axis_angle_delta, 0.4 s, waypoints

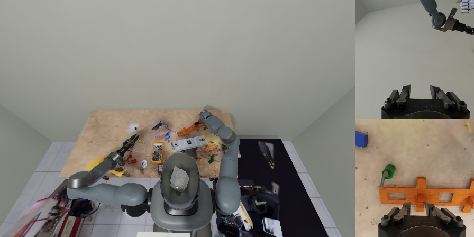R 755 -159 40, 38 18 -91, -46 89 -1, 30. L 490 355 265, 65 -67 36, 28 -22 -93, 40. Camera -122 -9 1254, 62 3 -78, 1 -100 -3

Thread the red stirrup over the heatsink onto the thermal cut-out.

right position: -1.5 0.2 2.6; rotation: 0.51 -0.86 0.08 11.0; gripper: 3.1
left position: 5.2 -1.9 -6.9; rotation: 0.58 0.79 0.20 14.0; gripper: 4.0
